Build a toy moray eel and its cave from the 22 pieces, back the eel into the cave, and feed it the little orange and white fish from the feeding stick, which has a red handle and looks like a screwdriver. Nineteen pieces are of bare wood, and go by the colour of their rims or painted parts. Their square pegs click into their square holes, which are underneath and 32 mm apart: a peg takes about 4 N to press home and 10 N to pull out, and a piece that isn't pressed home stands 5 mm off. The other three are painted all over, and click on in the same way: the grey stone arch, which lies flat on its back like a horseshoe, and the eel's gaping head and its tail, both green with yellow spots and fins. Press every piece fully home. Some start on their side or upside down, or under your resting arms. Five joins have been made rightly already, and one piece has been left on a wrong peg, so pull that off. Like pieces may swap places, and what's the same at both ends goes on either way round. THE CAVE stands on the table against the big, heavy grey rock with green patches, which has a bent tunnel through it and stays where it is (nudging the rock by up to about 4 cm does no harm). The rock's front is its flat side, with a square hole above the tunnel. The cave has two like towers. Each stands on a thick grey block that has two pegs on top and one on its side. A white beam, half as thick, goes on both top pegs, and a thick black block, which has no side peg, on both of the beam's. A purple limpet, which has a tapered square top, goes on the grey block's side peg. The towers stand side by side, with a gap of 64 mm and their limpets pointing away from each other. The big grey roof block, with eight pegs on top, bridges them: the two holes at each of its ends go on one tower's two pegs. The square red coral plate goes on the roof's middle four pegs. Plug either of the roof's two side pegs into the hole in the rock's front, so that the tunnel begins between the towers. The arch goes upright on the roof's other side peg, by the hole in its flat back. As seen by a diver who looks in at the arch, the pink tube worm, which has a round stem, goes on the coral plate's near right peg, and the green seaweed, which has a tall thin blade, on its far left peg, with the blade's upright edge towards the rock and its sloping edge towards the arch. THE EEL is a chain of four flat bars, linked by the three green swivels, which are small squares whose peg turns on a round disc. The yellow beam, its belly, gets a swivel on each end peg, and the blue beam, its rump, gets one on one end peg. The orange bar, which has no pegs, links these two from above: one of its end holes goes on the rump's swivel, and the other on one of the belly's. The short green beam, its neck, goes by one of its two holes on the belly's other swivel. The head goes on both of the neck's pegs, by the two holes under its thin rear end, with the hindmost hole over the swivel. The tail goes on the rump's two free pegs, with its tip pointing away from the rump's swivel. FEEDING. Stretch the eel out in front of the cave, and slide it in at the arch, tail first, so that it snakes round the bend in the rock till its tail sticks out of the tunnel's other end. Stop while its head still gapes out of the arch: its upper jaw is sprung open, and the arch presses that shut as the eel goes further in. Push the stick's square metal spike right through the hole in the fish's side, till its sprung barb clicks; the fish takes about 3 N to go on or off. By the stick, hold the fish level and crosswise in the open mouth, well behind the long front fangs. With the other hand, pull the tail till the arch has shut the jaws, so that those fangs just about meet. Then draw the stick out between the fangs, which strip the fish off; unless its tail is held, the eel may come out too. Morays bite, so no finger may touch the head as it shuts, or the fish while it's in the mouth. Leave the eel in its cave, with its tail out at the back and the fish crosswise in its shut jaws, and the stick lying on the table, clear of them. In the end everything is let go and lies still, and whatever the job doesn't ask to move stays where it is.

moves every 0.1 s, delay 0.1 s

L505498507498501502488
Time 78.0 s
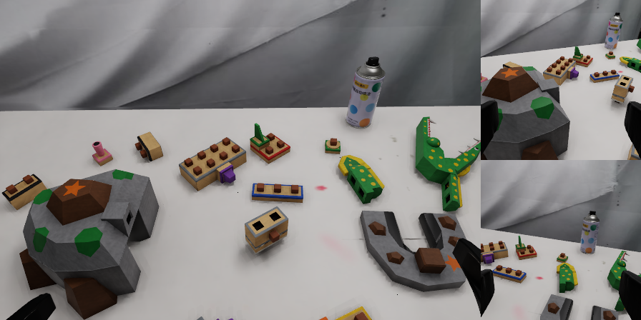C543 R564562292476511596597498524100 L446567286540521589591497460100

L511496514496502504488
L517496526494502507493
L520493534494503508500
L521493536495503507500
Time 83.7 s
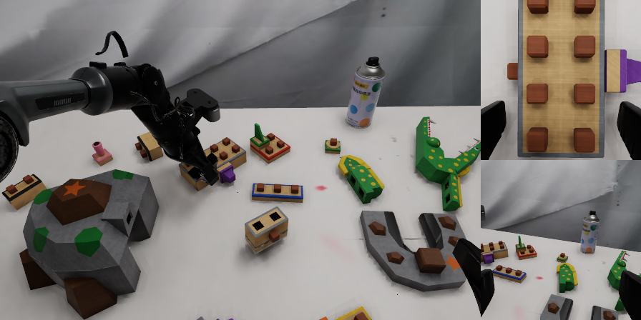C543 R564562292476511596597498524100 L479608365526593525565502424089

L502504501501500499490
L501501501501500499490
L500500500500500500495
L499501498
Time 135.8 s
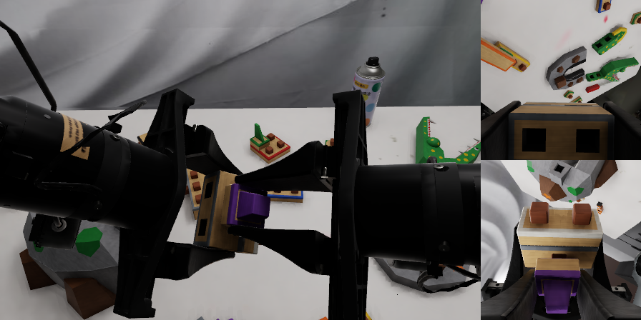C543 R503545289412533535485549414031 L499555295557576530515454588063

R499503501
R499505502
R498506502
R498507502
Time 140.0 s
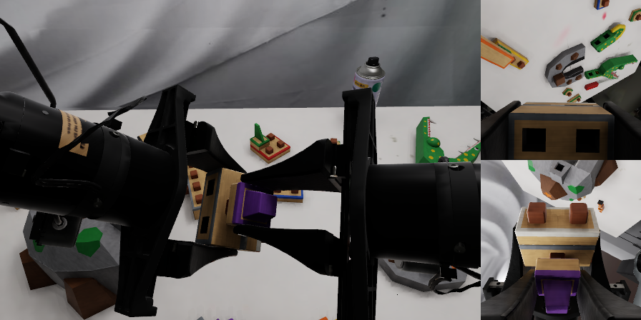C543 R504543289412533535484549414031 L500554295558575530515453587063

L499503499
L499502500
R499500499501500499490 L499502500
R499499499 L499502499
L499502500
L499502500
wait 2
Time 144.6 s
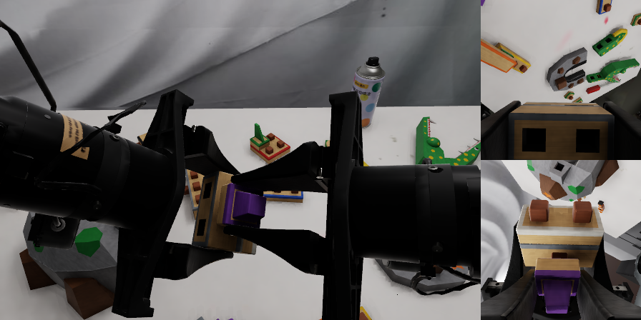C543 R502545289412533535484549414031 L499556296557577530515454588063

L501498500
L501498500
L501498500
L501498500
L500498501
hold
R501506503499501498490 L503494499501500498490
R500511505498502497490 L505489498502500497490
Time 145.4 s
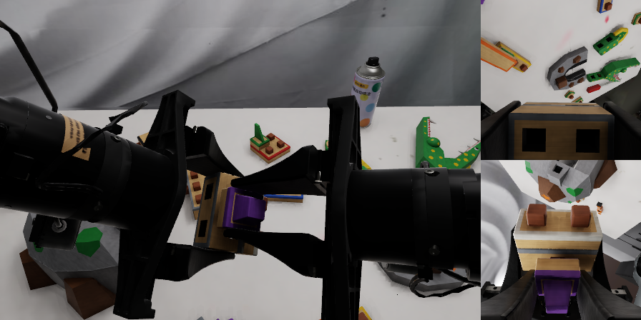C543 R502546289412533535484548414031 L499555295557576530515454588063

R500514506498502496490 L506487498502500496490
R501514506498502496490 L506485498502500496490
R501512506499502497490 L505485499503501496490
R501511505499502497490 L505486499503501496490
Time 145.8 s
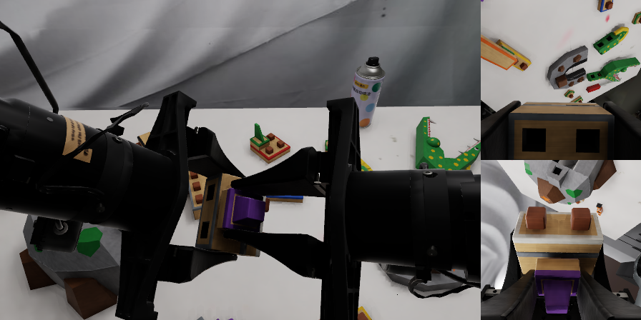C543 R502546289413534535484548414031 L500555295557576530515455588063

R502510505499502497490 L505486500503501496490
R502510505499502497490 L505486500503501496490
R501505503500501499490 L502490501502500498490
R500501502501500500490 L500494502502500499490
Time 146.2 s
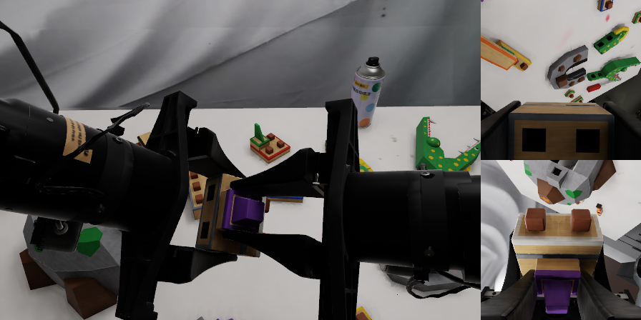C543 R502546290413534535484548414031 L500555295557576530515454588063

R500497501 L499498503501500500490
R500497500501500501490 L498499503
R499495500 L497501503501499501490
R499492499502499502490 L497503503500499502490
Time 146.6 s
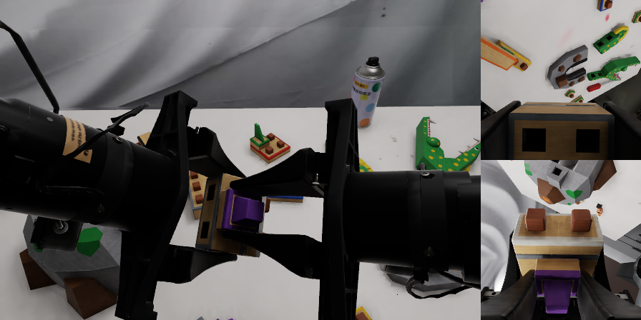C543 R502546290413534535484549414031 L500555295557576530515454587063

R499492498 L496504504
R500491497 L495506504
R500492497 L495507504
R500492497 L495507504499499502490
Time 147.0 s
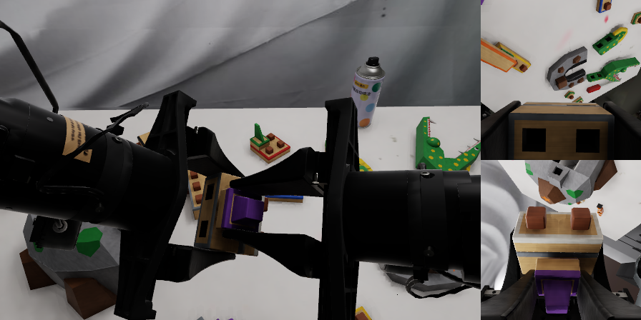C543 R502546290413534535484548414031 L499556295557576530516454587063

R500492497 L496506503
R499492498501498502490 L496505503
R499492498502498502490 L496505503
R499491497502498502490 L496505503
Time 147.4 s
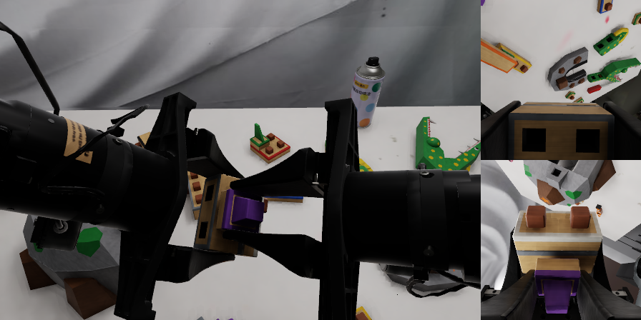C543 R502546290413535535485549414031 L499556295557576530516454587063

R499492497 L496505503
R499493497 L496505502
R499493498 L496505502
R500494498 L497505501
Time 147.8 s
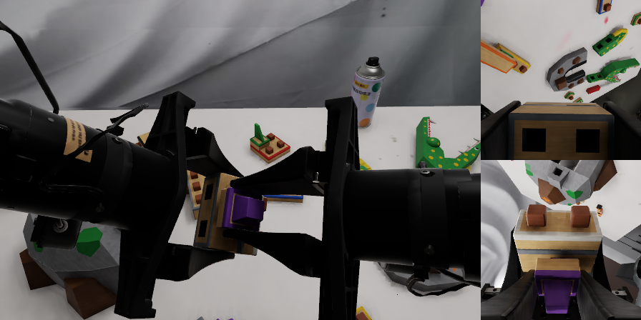C543 R502546290413534535484549414031 L499556296557576530515454587063

R500494498 L498504501
R500496498 L498504500
R499497498 L499504498
R499497498 L500504497
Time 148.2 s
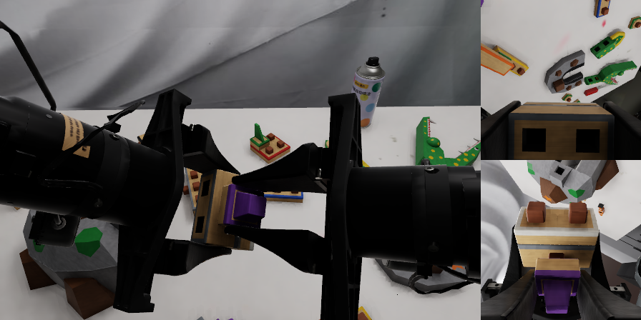C543 R502545290413534535484549414031 L498556297556576531514454588063

R499497498 L500503497
R499498499 L501503498
R499498500 L501502498
hold
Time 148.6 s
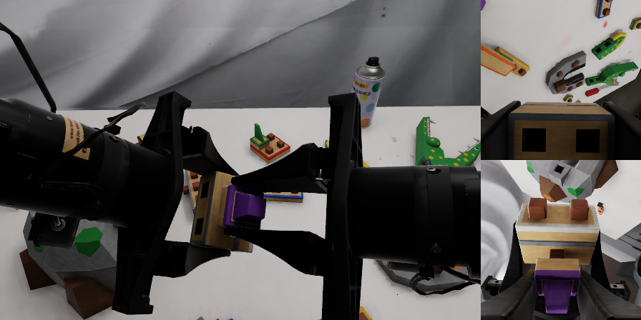C543 R502545290412533535484549414031 L498557297556577531514454588063

hold
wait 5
R501499498 L501497499
R503498497 L503495498501501499490
R505497497 L504493497
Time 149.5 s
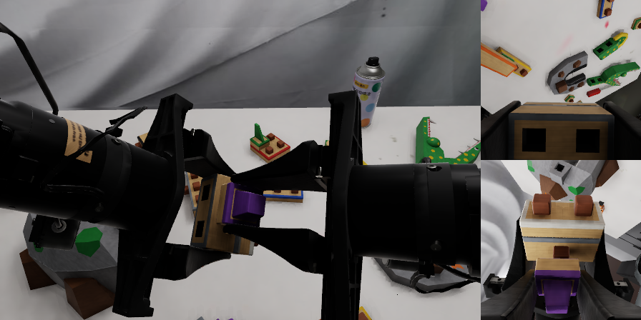C543 R502544290412533535484549414031 L498557296556577530515455588063

R506496497 L503493499
R506496496500501499490 L502493500
R505497498 L502492501
R503498500 L502492501
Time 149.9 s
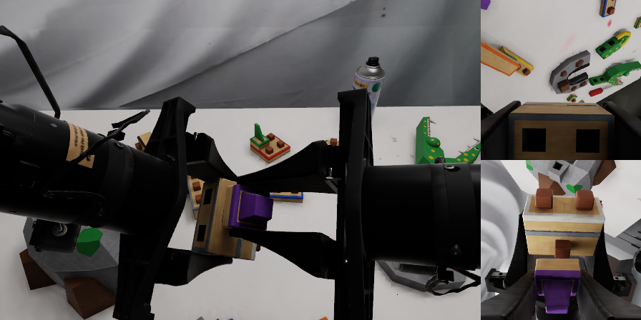C543 R504543288412534535485549414031 L499557295556578530516455588063

L502492501
L502492502
L501493502
L501496501
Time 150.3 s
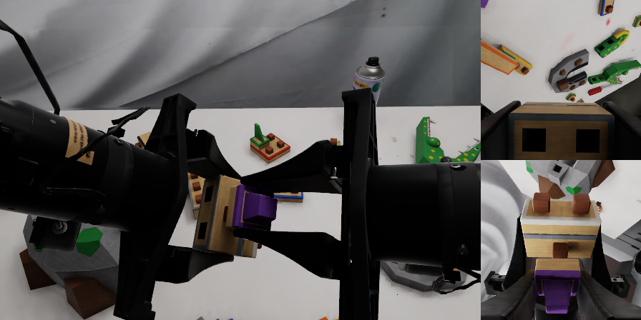C543 R504543288413534535485548414031 L499556295556577530516454588063

L500498500
hold
hold
hold
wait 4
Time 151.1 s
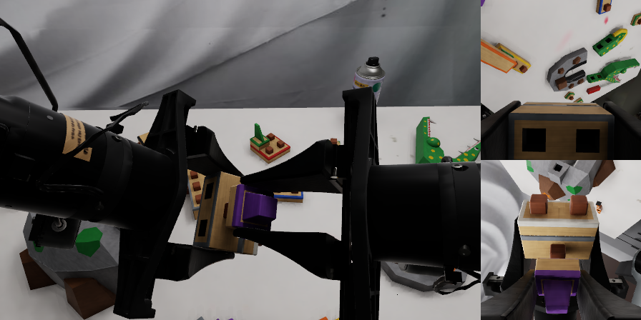C543 R504543288413534535485549414031 L499555295557577530515454587063

hold
R499503501500499501490
R497505502
R496506502500499502490
R497510501
R499512501
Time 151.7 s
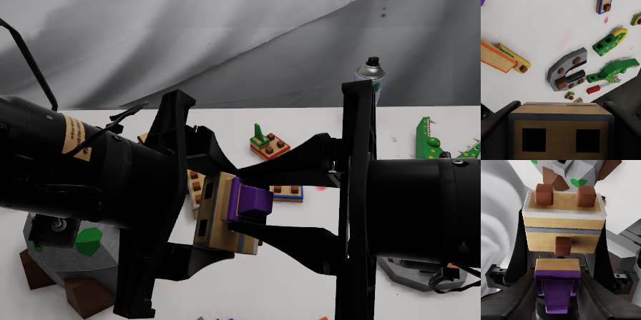C543 R503541288411530535484551415031 L499555295557577530515454587063

R500512501497500498490
R500511501497500498490
R500511501497500498490
R500510502498500498490
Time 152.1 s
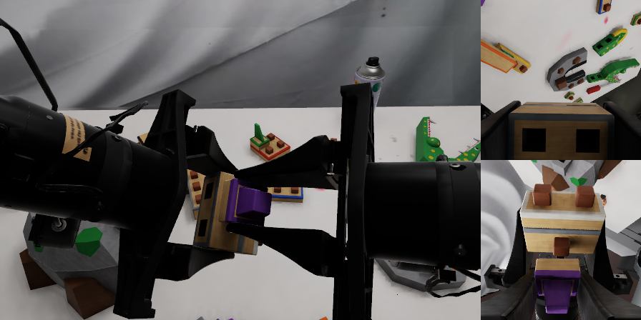C543 R503542288411530535484550415031 L499555295557577530515454587063

R500509501
R501506501
R500503500
hold
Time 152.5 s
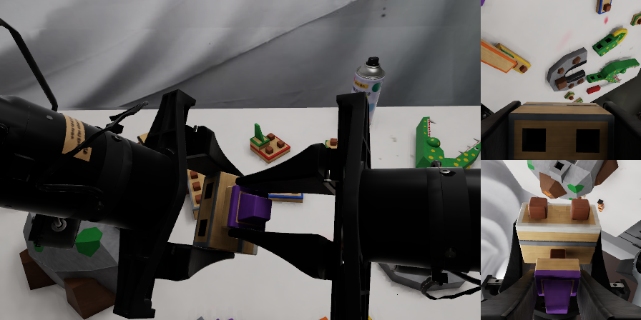C543 R503544289412532535484549415031 L499555295557577530515454587063

hold
hold
R500500500
hold
R499501501
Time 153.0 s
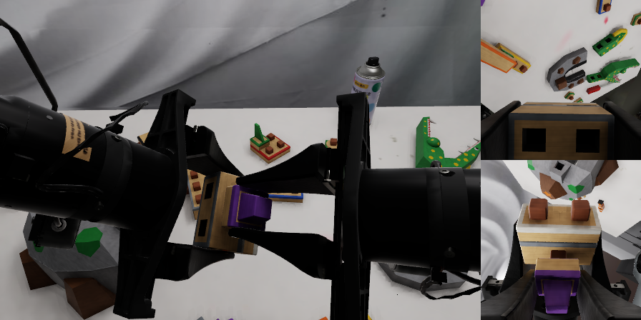C543 R503544289412532535484549415031 L499555295557577530515454587063

hold
R499501501
R500501501
R500501502
